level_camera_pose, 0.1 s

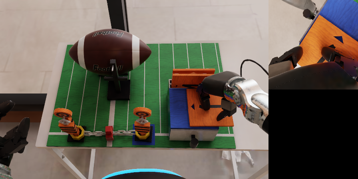R 174 649 318, -3 93 -36, -53 29 79, 35, tips -13 62 129, -14 105 126, -48 44 59. L -286 513 259, 63 -32 71, -72 10 69, 52, tips 13 55 125, 13 118 133, 47 44 55. Camera 757, -5 85 52, 100 5 0
R543662329497593464447529579035t500500500i500500500m500500500 L429628315563468571428510569052t500500500i500500500m500500500

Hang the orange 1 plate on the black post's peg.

R546664327498592462447532579040t500501500i500499500 L429628315563467571428510569058i500499500
